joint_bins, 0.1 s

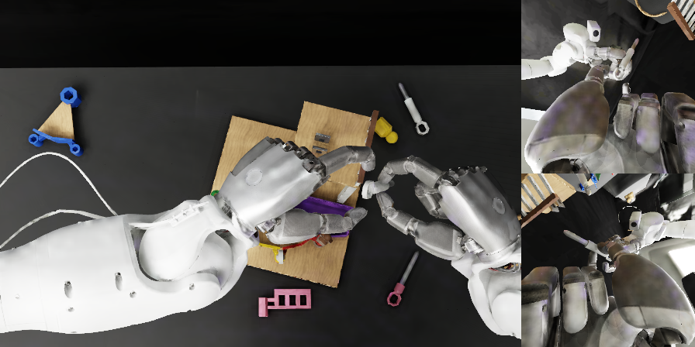R joints 102 -72 -39 121 -67 -49 14, 392 -116 316, 27 85 -45, -94 15 -30, 10, tips -44 -85 192, -42 -102 192, -26 -77 96, -8 -80 90, 10 -86 79. L joints 98 -45 -21 118 -77 -37 -12, 383 -82 351, 7 -87 -49, 94 -11 34, 44, tips -51 69 196, -49 122 196, -25 79 99, -6 81 93, 14 87 84. Camera 260 33 1030, 20 0 -98, 2 -100 0

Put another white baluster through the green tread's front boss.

128 128 128 128 128 128 128 0 128 128 128 128 128 128 128 128 128 128 128 128 128 128 128 128 129 128 128 128 128 127 124 128 128 128 128 128 128 128 128 128 128 128 128 128 128 128
